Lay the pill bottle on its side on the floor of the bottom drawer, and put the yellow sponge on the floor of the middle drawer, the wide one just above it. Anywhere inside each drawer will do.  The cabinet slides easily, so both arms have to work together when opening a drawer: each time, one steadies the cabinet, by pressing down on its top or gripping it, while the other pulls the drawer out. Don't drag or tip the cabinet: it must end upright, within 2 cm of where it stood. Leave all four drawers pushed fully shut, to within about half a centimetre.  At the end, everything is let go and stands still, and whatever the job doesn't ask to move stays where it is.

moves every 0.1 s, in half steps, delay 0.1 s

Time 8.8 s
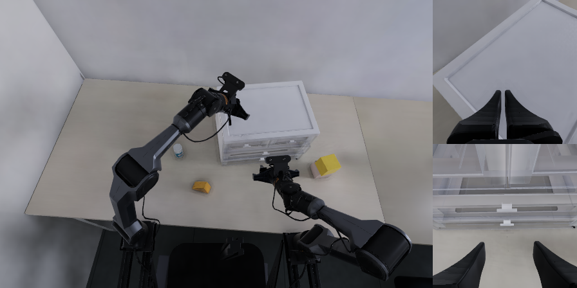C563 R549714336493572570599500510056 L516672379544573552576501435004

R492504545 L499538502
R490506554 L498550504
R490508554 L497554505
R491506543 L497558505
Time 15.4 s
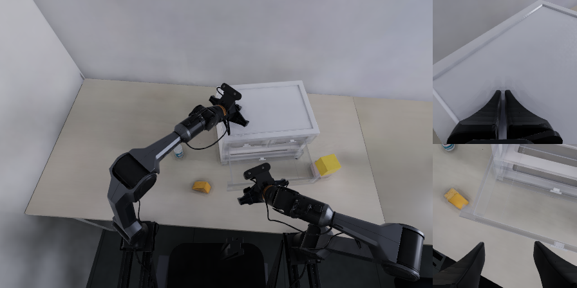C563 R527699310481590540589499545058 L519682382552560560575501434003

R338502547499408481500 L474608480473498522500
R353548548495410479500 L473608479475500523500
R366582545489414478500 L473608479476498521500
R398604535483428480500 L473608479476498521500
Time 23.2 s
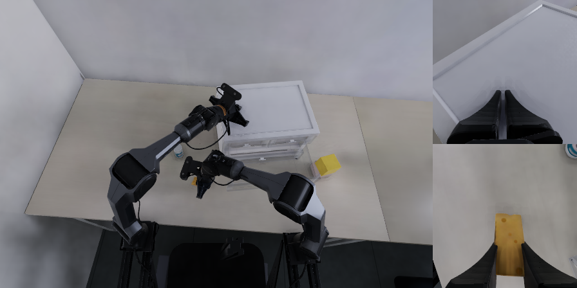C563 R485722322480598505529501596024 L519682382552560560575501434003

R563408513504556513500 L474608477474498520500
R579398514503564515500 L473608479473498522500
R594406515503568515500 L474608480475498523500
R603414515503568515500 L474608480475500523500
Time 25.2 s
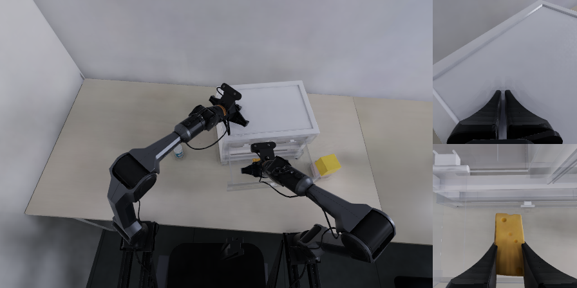C563 R539711332496592539599500510024 L519682382552560560575501434003

R504522502 L474608477475500523500
R504516502 L473608479474498520500
R504514500499500497526 L473608479474498520500
R504514500499500497526 L475608478473498522500
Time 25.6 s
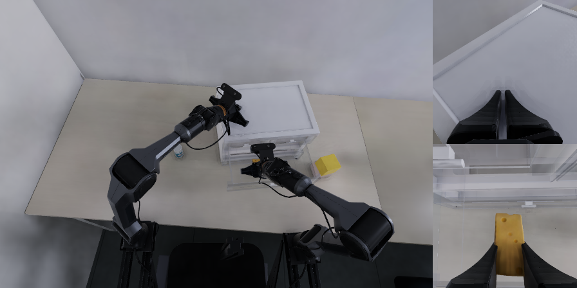C563 R539713333496592540599500510029 L519682382552560560575501434003

R504514500498500499515 L475608478475500523500
R503514499 L474608477475500523500
R503514499 L473608479474498520500
R503514499 L473608479474498520500
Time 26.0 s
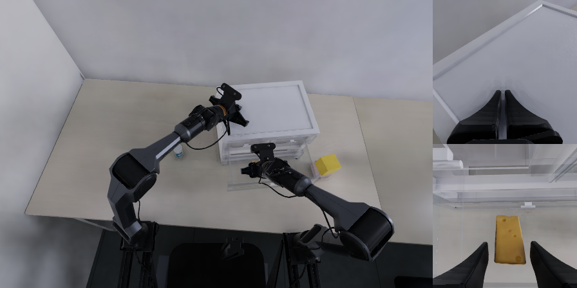C563 R539713333496592540600500510049 L519682382552560560575501434003

R503514499 L473608479473498522500
R503514499 L475608478473500522500
R503514499 L475608478473500522500
R503510499 L474608477476498521500
R503506499 L473608479474498520500
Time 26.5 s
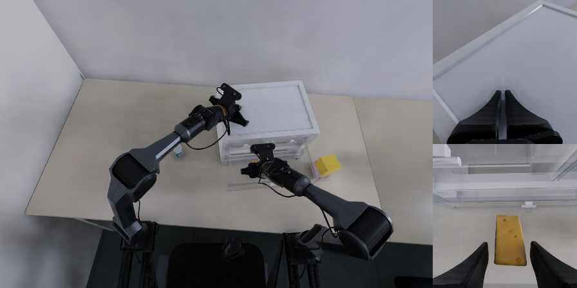C563 R539714333496592540600500510049 L519682382552560560575501434003

R503504499 L473608479473498522500
L475608478475500523500
L475608478475500523500
L474608477475500523500
L473608479474498520500
R500490500 L473608479474498520500
R500478500 L475608478475498523500
R497454496 L475608478475500523500
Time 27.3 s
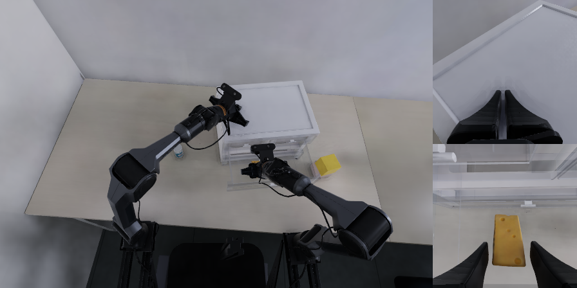C563 R539714333496592539599500510049 L519682382552560560575501434003

R497430494504502502500 L473608479474498520500
R498414465507506508500 L473608479474498520500
R497410437509506514500 L473608479473498522500
R509442410509510518505 L474608480475500523500
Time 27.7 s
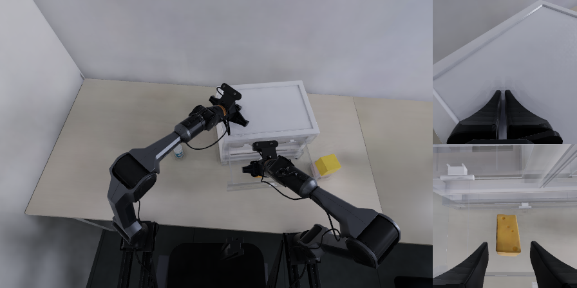C563 R539704330495591541600501510049 L519682382552560560575501434003

R520478396509512518505 L474608477475500523500
R541528409509510509500 L474608477475500523500
R557558428510508498500 L475608478474498520500
R556564466514502489500 L474608477474498520500
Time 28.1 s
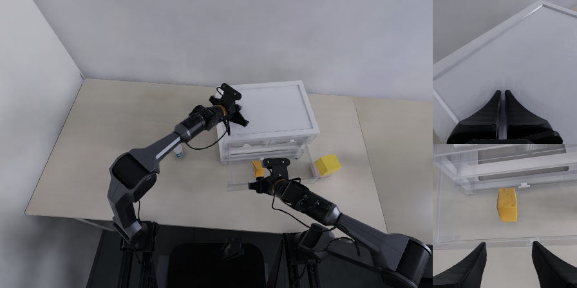C563 R543702314490588545600509505053 L519682382552560560575501434003

R547560495518496487500 L474608477473498522500
R526538527519492490500 L474608480475500523500
R510522546519490494500 L473608479475500523500
R497504571520492497500 L474608477473500522500
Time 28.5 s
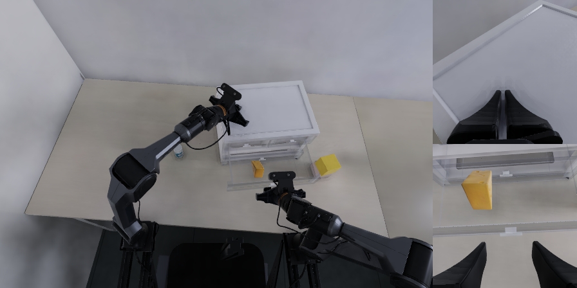C563 R551712313495585552600502506053 L519682382552560560575501434003

R493496587519496499500 L475608478474498520500
R492492602522498500500 L474608480474498520500
R490486614527498500500 L473608479473498522500
R486486614526498502500 L474608477475500523500
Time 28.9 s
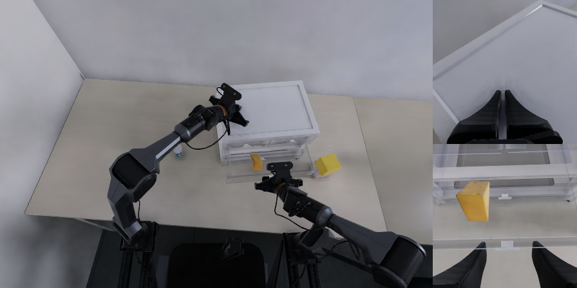C563 R551714326496580560600499508054 L519682382552560560575501434003

R482486608525498504500 L475608478475500523500
R483488593520498506500 L474608480475500523500
R484488579515498506500 L473608479474498520500
R487488559512498504500 L474608477474498520500
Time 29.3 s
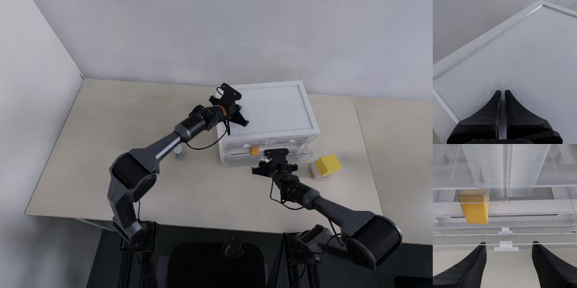C563 R549714342495573568600499509054 L519682382552560560575501434003

R489488546508498502500 L475608478473498522500
R494488533506498501500 L474608480473498522500
R494488524 L473608479475500523500
R496488516 L474608477474498520500
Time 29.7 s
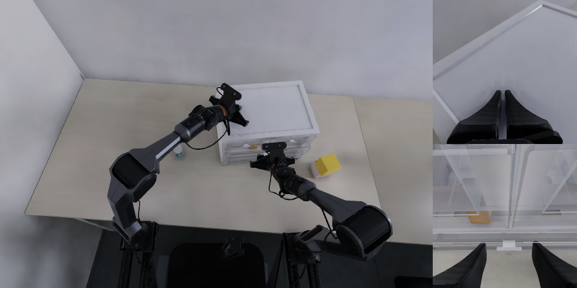C563 R548715348493572569599500510054 L519682382552560560575501434003

R495488513 L475608478473498522500
R496488512 L474608480473498522500
R496488512 L473608479475498523500
R497488510 L473608479474498520500
R497488510 L473608479474498520500
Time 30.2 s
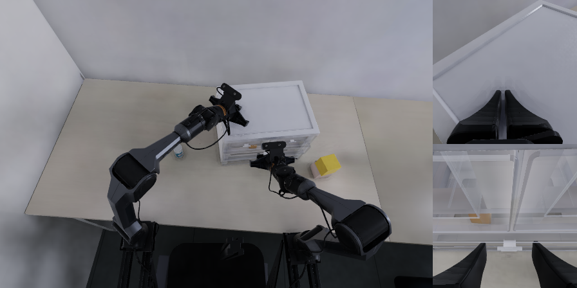C563 R547715348493572569599500511054 L519682382552560560575501434003

R497488510 L475608478473500522500
R497488510 L475608478475500523500
R497488510 L473608479474498520500
R497488510 L473608479474498520500
R498490508 L475608478473498522500
R498490508 L474608480473498522500
R499492506 L474608477475500523500
R499492506 L474608477474498520500
R499492506 L475608478473498522500
R499492506 L474608480475500523500
R499492506 L473608479475500523500
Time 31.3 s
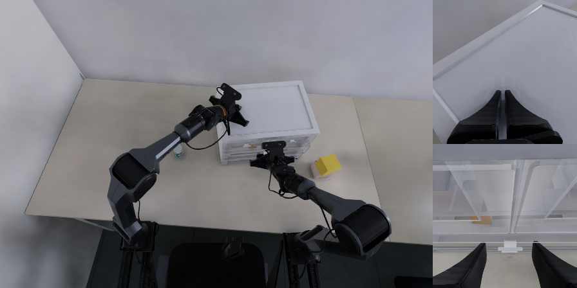C563 R547714349492572569599501510054 L519682382552560560575501434003

R499492506 L474608477474498520500
R499492506 L474608477474498520500
R499492506 L473608479473498522500
R499492506 L474608480475500523500
R499492506 L475608478475500523500
R499492506 L474608477475500523500
R499492506 L473608479474498520500
R499492506 L473608479474498520500
R500492500 L475608478473498522500
R499494493 L475608478473498522500
R497502476498498499500 L473608479475500523500
R495512457495498502500 L473608479474498520500
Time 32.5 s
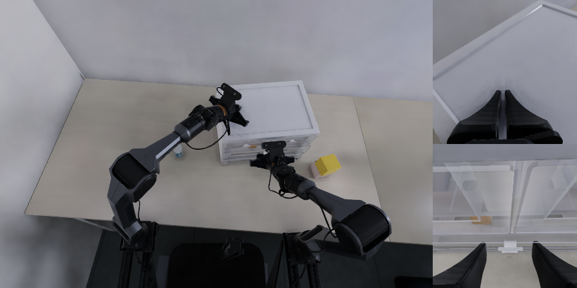C563 R547714349492571570599501510054 L519682382552560560575501434003

R481538432482490504500 L475608478474498520500
R470558415471486508500 L474608480473498522500
R442570404463476519500 L475608478475500523500
R418574401458470528500 L474608477475500523500
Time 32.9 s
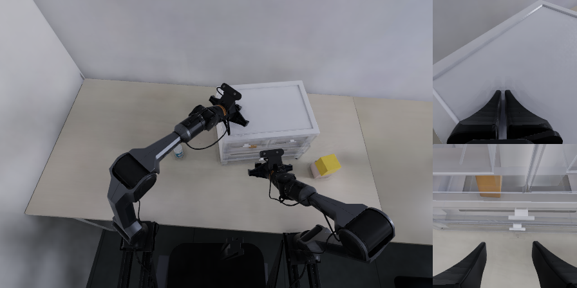C563 R544720338487578561599505515054 L519682382552560560575501434003

R403560418469470538500 L474608477475500523500
R408542434476474537500 L473608479474498520500
R430522461491486531500 L474608480474498520500
R447510493508496529500 L475608478473498522500
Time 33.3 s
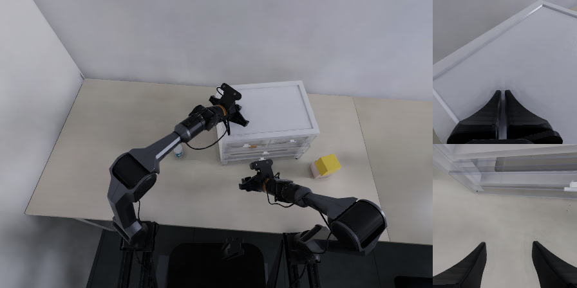C563 R530729326464583543592526527054 L519682382552560560575501434003

R459502517519504528500 L474608477473498522500
R492500545534514518500 L473608479475500523500
R521498563543522504500 L473608479474498520500
R566502568548530482500 L475608478474498520500
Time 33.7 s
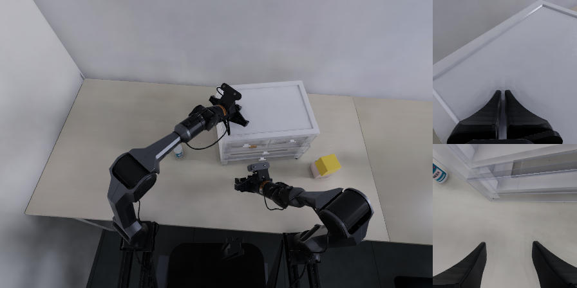C563 R525731329455572552589536528054 L519682382552560560575501434003

R598506567546536468500 L475608478473498522500
R609508550537534459500 L473608479475500523500
R607506533529530457500 L473608479475500523500
R582504516518522465500 L475608478473498522500
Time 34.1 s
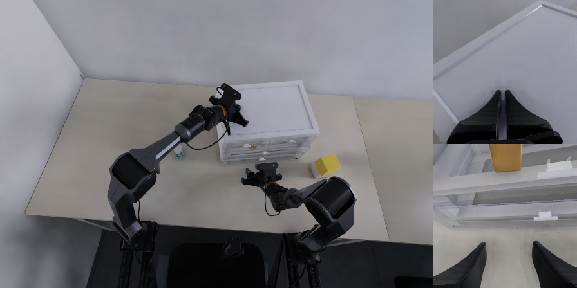C563 R539732340477563574597515517054 L519682382552560560575501434003

R560502506512516472500 L475608478474498520500
R534502500507508483500 L474608477474498520500
R517500498503504490500 L473608479473498522500
R509500496 L473608479475500523500
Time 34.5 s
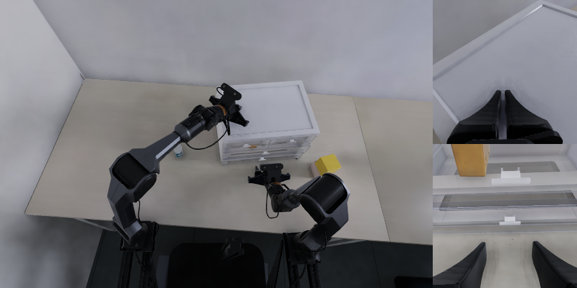C563 R548733342492560579600501509054 L519682382552560560575501434003

R505500496 L474608477475500523500
R505500496 L473608479475500523500
R505500496 L475608478474498520500
R503500495 L475608478474498520500
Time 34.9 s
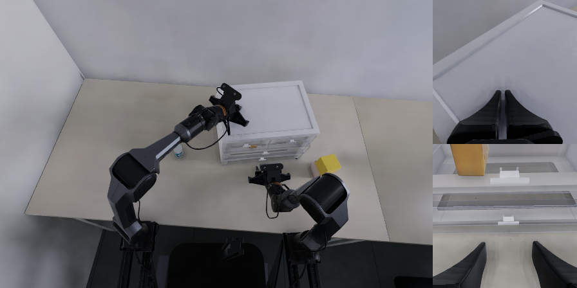C563 R548733341493560579600500509054 L519682382552560560575501434003

R503500495 L474608477473498522500
R505500496 L473608479475500523500
R504500497 L473608479475500523500
R505500496 L475608478473500522500
R505500496 L475608478474498520500
R505500496 L473608479474498520500
R505500496 L473608479473498522500
R505500496 L474608477475500523500
R504500497 L475608478475500523500
L474608480475500523500
L473608479474498520500
L474608477474498520500
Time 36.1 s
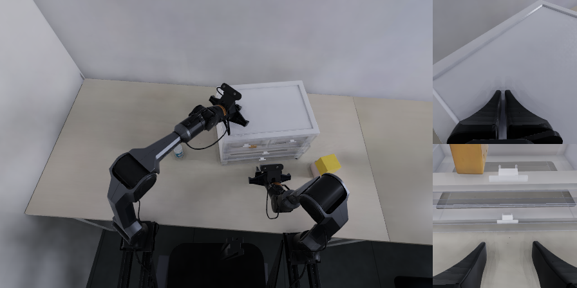C563 R549733341493560579600499509054 L519682382552560560575501434003

R498500508 L475608478473498522500
R496500516 L475608478473498522500
R493500530 L473608479475500523500
R492500545 L473608479474498520500
R490502545 L475608478473498522500
R491502538 L473608479473498522500
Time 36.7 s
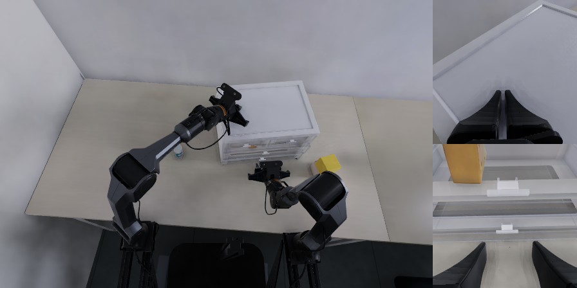C563 R548732346494560580600499508054 L519682382552560560575501434003

R493504526 L473608479475500523500
R495504518 L475608478474498520500
R494504511 L475608478475498523500
R496502507 L474608477473498522500
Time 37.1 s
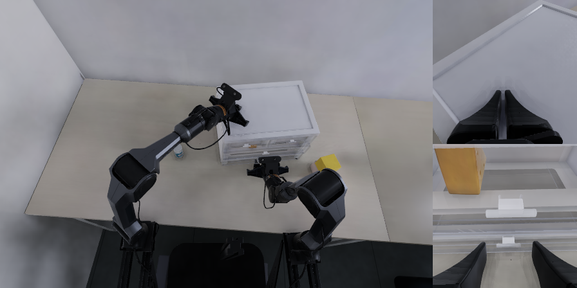C563 R548733349494560580600499508054 L519682382552560560575501434003

R495502506499498502460 L473608479474498520500
R495502504499498502460 L473608479474498520500
R495502504499498502461 L473608479475500523500
R497500505499498502472 L474608480475500523500
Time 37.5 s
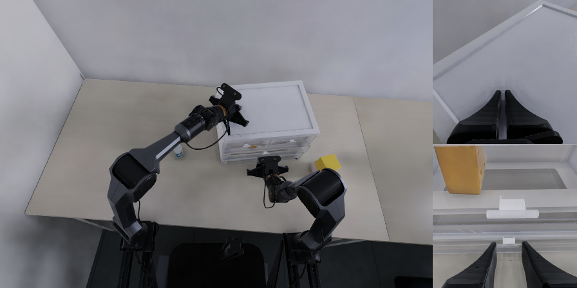C563 R548733350494560580600499509029 L519682382552560560575501434003

R497500505499498502472 L474608477473498522500
R497500505499498502472 L474608477473498522500
R497500505 L474608477474498520500
R497502505 L473608479474500520500
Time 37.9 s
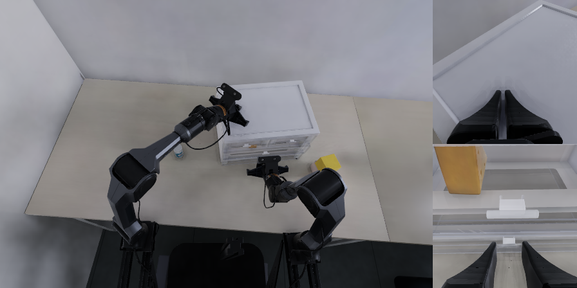C563 R548733350494560580600499509029 L519682382552560560575501434003

R495502504 L473608479473500522500
R495500504 L475608478475500523500
R495500504 L475608478475498523500
R495502504 L474608477475498523500
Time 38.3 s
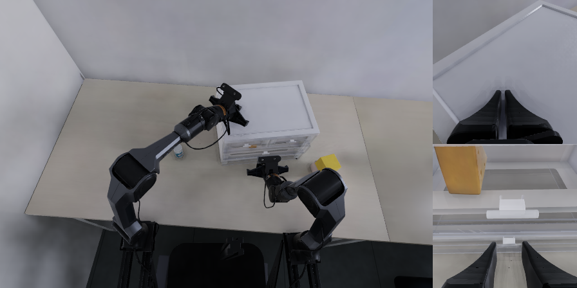C563 R548733350493560580600499509029 L519682382552560560575501434003

R495500504 L473608479473498522500
R495500504 L473608479473498522500
R495500504 L473608479474498520500
R495502504 L474608477473500522500
R495502504 L475608478475500523500
R498500499 L474608477473498522500
R497500494 L474608477473498522500
R499500472494500499490 L473608479473498522500
R500500453491500500490 L473608479473498522500
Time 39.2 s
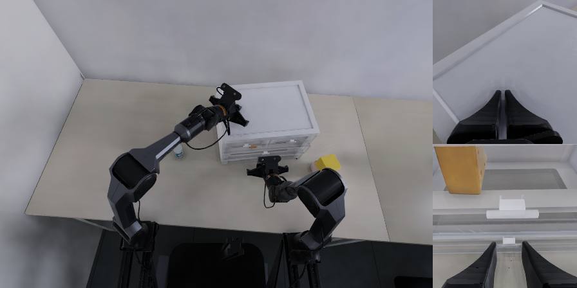C563 R548733349493560580600499509029 L519682382552560560575501434003

R505500421485500499490 L474608477473500522500
R508500403481500497490 L475608478473500522500
R510500390477498497490 L475608478475500523500
R510498386477498497490 L474608477473498522500
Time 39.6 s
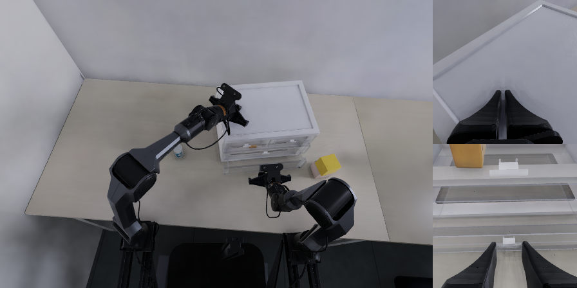C563 R549733337495566575600499508029 L519682382552560560575501434003

R508500398479498498490 L474608477473498522500
R507500413481496497490 L474608477475498523500
R505500439487498500490 L474608477473498522500
R502500458491498500490 L473608479473498522500
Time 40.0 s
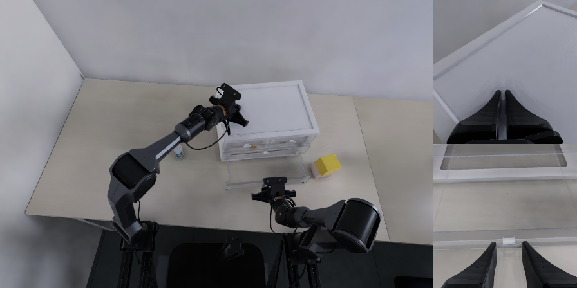C563 R551733321495575566600499508029 L519682382552560560575501434003

R500500478 L473608479474498520500
R498500490 L474608477473500522500
R498500495500498500528 L474608477475500523500
R497498496500496500528 L474608477473498522500
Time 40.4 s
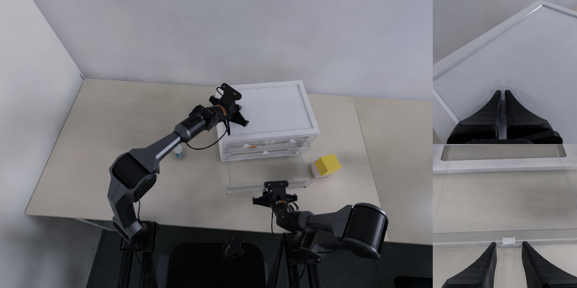C563 R551733317496576564600499508031 L519682382552560560575501434003

R497498496500498500522 L475608478474498520500
L474608477473500522500
L474608477473500522500
L475608478475498523500
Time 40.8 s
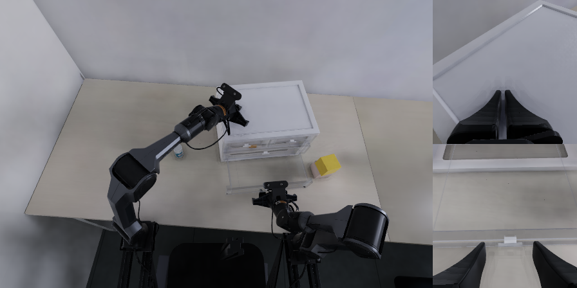C563 R551733317495577564600499509055 L519682382552560560575501434003

L475608478473498522500
L473608479474498520500
L473608479473498522500
L474608477475500523500
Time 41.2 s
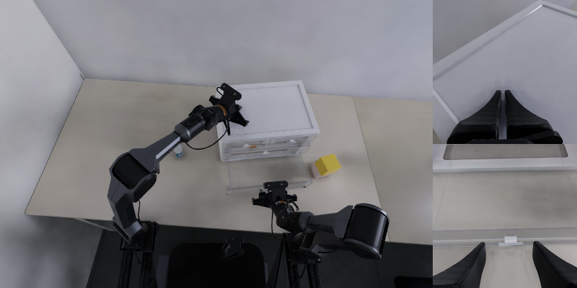C563 R551733317495577564600499509055 L519682382552560560575501434003

L475608478475500523500
L474608477473500522500
L474608477473498522500
L475608478474498520500
L475608478473498522500
R501496498500498500500 L474608477475500523500
R500492496500496500500 L473608479475500523500
R489482487503488499500 L473608479473498522500
R478474482504480500500 L474608477473498522500
R454462476508464502500 L475608478473498522500
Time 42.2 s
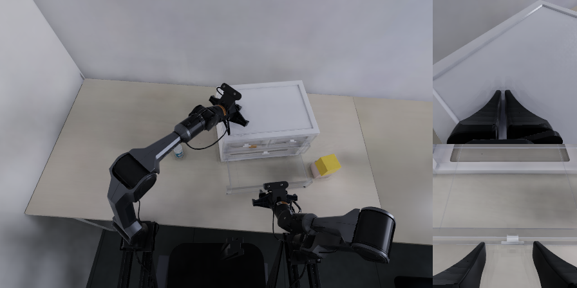C563 R549730315492576565599499513055 L519682382552560560575501434003

R436452476510454503500 L474608477473500522500
R407440483515448506500 L474608477474498520500
R384430494519448507500 L475608478475500523500
R363428512520458510500 L475608478473498522500
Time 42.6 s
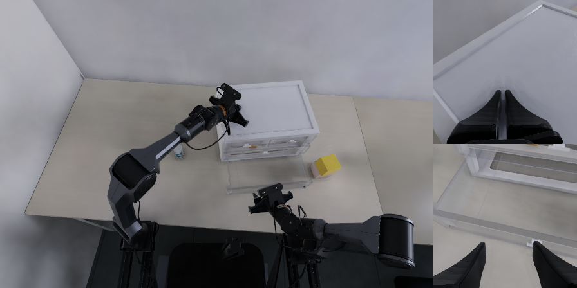C563 R539723312475571566593499537055 L519682382552560560575501434003

R355428528519466512500 L474608477475500523500
R345442550518476509505 L473608479475498523500
R340454565517484511505 L473608479473498522500
R340472579514488512505 L473608479474498520500
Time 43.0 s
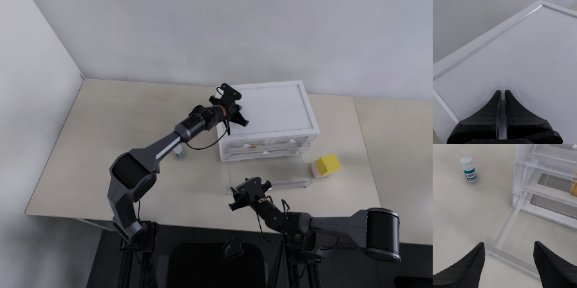C563 R516712318460562567585498552058 L519682382552560560575501434003

R340484586514490512500 L474608477473498522500
R345504591512488511500 L474608477475500523500
R348518592512488511500 L475608478475500523500
R361536594511488510500 L474608477473498522500
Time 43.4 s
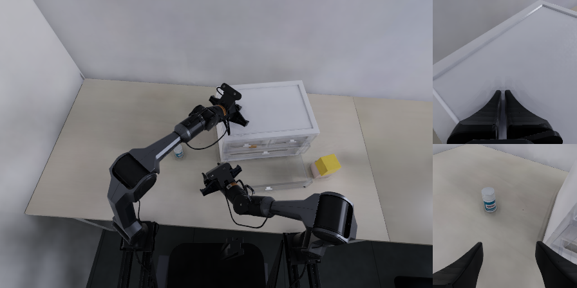C563 R490711332453554570582498557062 L519682382552560560575501434003

R367548595509488509500 L474608477473498522500
R392554586507490508500 L473608479473498522500
R413556576505490507500 L473608479474498520500
R441546557503492504500 L474608477473500522500
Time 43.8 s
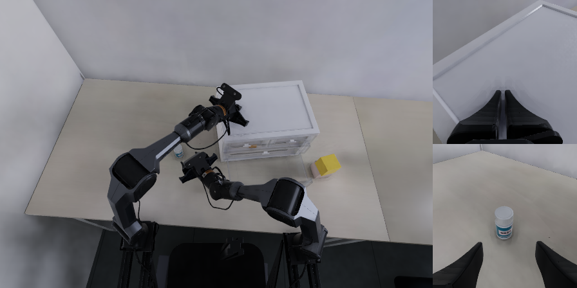C563 R469720346447548569579499562062 L519682382552560560575501434003

R459534544503494504500 L475608478475500523500
R477516526 L474608477473498522500
R487506516 L474608477473498522500
R494498511 L474608477473498522500
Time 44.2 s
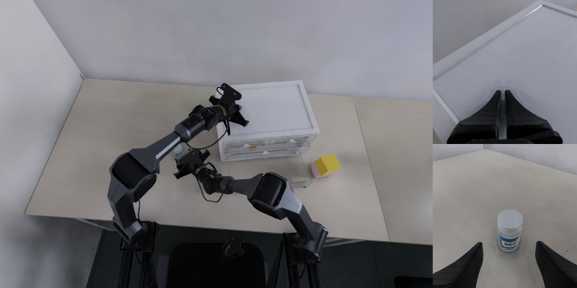C563 R463727352444547568577499564062 L519682382552560560575501434003

R494496511 L474608477473500522500
R497496510 L474608477473498522500
R497498510 L474608477475500523500
R497498510 L474608477473498522500
R497498510 L474608477473500522500
R497498510 L475608478475500523500
R497498510 L474608477475500523500
R497498510 L474608477473498522500
R499498506 L474608477473498522500
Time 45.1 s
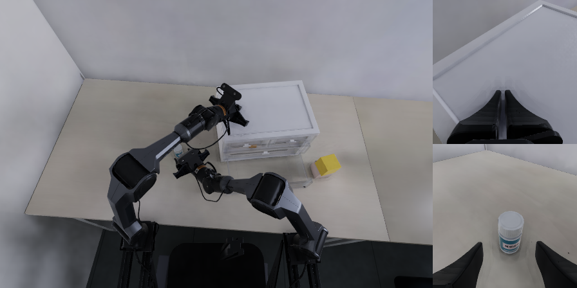C563 R462726353444546568577499564062 L519682383552560560575501434003

L474608477473498522500
L474608477473500522500
L473608479473498522500
R494504508 L474608477475500523500
R488506514 L475608478473498522500
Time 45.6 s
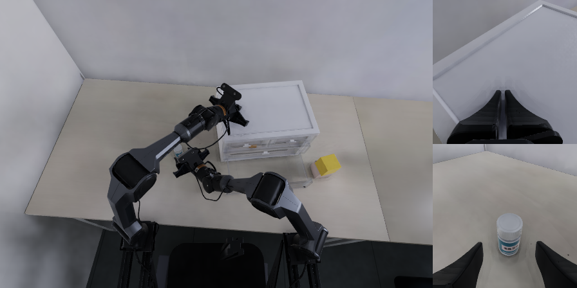C563 R462726353443546568577499564062 L519682383552560560575501434003

R481514524 L475608478475500523500
R475520530 L473608479475500523500
R474524532 L473608479473498522500
R478526529 L474608477473498522500
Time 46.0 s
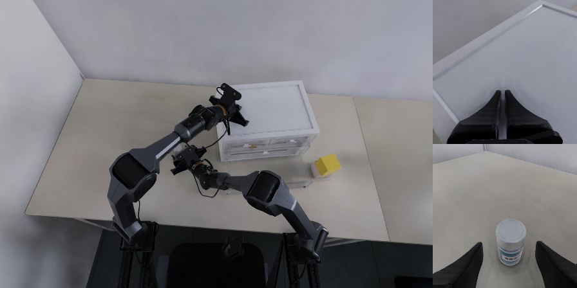C563 R459729357443546568577500564062 L519682383552560560575501434003

R484520521 L474608477473498522500
R489516517 L475608478475500523500
R494508508 L474608477473500522500
R497504505 L473608479473498522500
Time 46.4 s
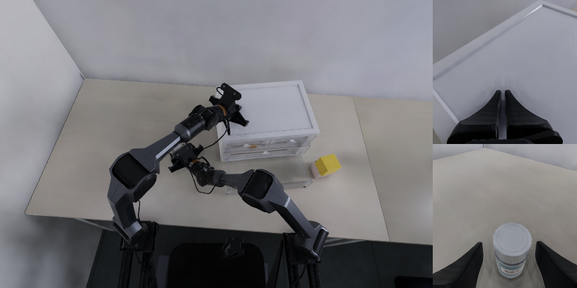C563 R456732361443546568577500564062 L519682383552560560575501434003

R501500503500500500460 L475608478475498523500
R502500501500500500460 L474608477473498522500
R502500501500500500460 L473608479473498522500
R500500500500500500465 L473608479473498522500
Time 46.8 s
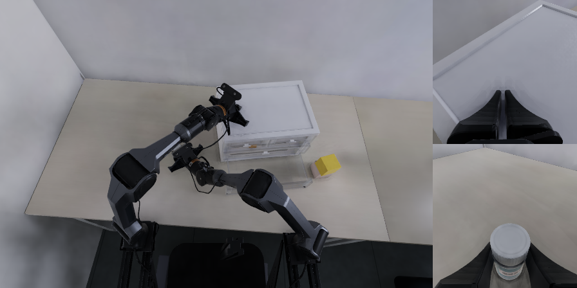C563 R456733361443546568577500564036 L519682383552560561575501434003

R500498500500500500465 L474608477473500522500
R500500500500500500465 L475608478473500522500
R500476500 L474608477475500523500
R500454500 L474608477473498522500
